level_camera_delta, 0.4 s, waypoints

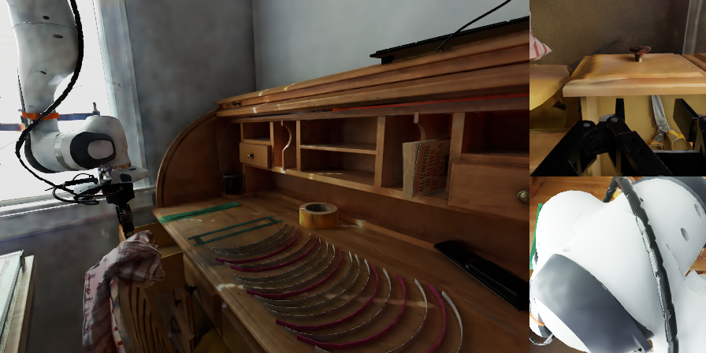R -412 312 713, 4 100 3, -55 0 83, 51. Camera 316, -1 20 98, 100 4 0

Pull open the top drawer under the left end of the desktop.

R532540526498498504499
